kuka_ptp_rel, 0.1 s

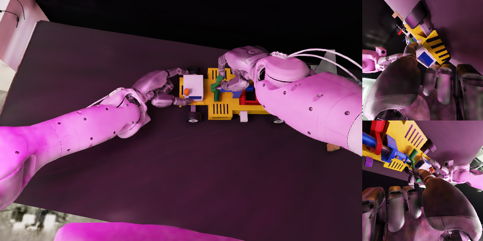R joints 110 -16 -58 73 -45 -12 2, 558 -56 134, -5 27 -96, -99 -14 1, 4, tips -41 -90 193, -40 -99 192, -26 -78 97, -6 -81 91, 13 -87 80. L joints 67 -28 -17 60 -44 -27 14, 545 36 56, 11 -82 -57, 97 21 -11, 64, tips -57 63 195, -60 141 196, -28 80 95, -8 83 91, 11 89 80. Camera 220 2 802, 30 5 -95, 16 -99 0

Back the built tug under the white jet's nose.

R: PTP_REL {A1 -0.07, A2 0.86, A3 0.33, A4 0.04, A5 0.24, A6 -0.05, A7 -0.82}
R: GRIP(4.6)
L: GRIP(21.3)
